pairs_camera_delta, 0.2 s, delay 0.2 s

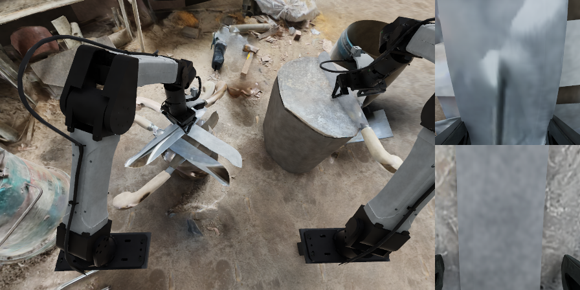R 436 -172 678, -6 27 96, 99 -7 8, 88. L -132 -69 737, -4 54 84, 75 58 -34, 60. Camera 820, 3 -49 -87

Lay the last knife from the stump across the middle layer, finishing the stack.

R: position x=-2 y=+1 z=+6 rotation rx=-0.2 ry=+0.0 rz=+0.5 grip=-1 | L: position x=+0 y=+11 z=+22 rotation rx=-1.3 ry=+0.5 rz=-1.0 grip=-40
